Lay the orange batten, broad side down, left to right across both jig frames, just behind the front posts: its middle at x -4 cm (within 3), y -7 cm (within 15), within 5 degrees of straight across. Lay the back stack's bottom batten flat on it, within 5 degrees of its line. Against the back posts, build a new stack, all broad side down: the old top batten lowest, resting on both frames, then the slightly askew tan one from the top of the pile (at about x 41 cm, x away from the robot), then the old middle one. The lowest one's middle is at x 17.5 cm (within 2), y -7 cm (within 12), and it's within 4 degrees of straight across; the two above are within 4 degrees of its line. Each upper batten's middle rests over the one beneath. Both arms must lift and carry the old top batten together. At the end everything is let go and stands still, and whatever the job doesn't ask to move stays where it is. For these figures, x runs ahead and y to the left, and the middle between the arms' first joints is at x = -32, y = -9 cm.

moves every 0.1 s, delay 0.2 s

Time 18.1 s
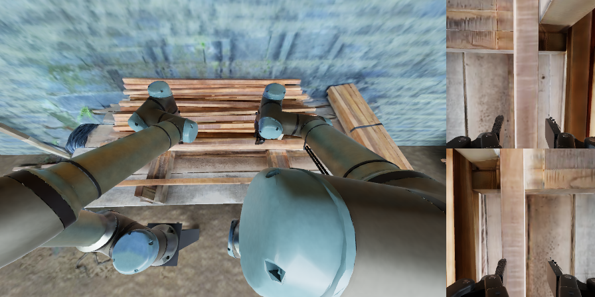C560 R548662357500600499500499400045 L445661357500600500500500600047

R499500503 L500501503
R500500503 L500501504
L499501502
hold
hold
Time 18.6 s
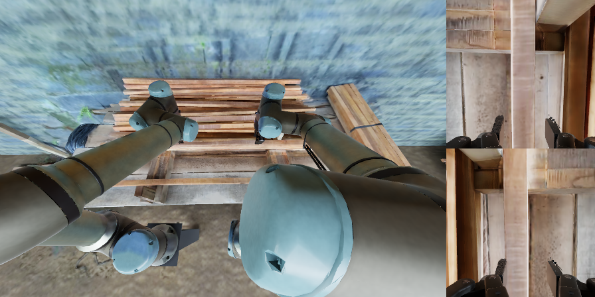C560 R548662358500600499500499400045 L445661358500600499500501600047

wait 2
R500504503 L500505500
R500508505 L500509500
R500512507500499500500 L500514499500499500500
R499512506500498500500 L500515499500498500500
R499513505 L500516499
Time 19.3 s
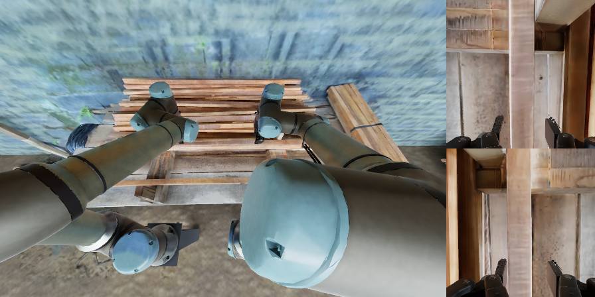C560 R548664359500600500500500400045 L445663359500600500500500600047

R500514503 L500515499
R500510501 L500510499
R500510499 L500509499
R500509499 L500509500
R500509499 L500508500
